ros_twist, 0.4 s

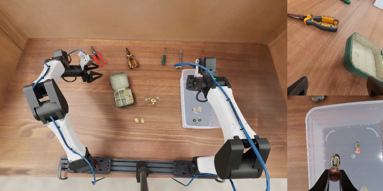R 388 -236 150, 47 -2 -88, -7 -100 -1, 13. L 470 255 95, 33 -81 -48, -86 -47 20, 68. Camera 31 -4 857, 37 1 -93, 3 -100 0

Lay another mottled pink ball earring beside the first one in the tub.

right_twist: {linear: {x: 0.031, y: -0.056, z: -0.216}, angular: {x: -0.05, y: -0.03, z: 0.05}}
right_gripper: {position: 0.010}
left_twist: {linear: {x: 0.000, y: 0.000, z: 0.000}, angular: {x: 0.00, y: 0.00, z: 0.00}}
left_gripper: {position: 0.069}
